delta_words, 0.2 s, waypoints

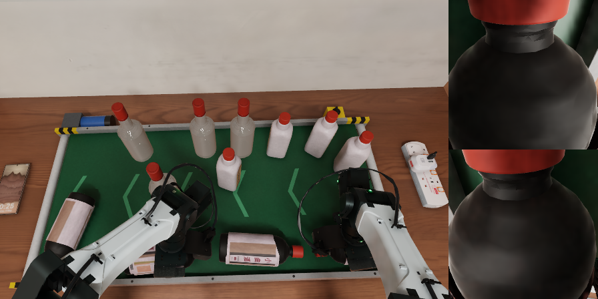R 305 762 140, 31 94 -13, -8 16 98, 94. L -155 769 120, -22 95 -21, 8 -20 -98, 94. Camera 843, -2 88 48, 100 2 0

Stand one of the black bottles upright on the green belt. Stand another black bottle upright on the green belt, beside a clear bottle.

R right 3 down 4 near 2 tipnear 1 cw 1 open 1 L right 1 up 2 away 4 tipaway 2 tipright 1 open 1
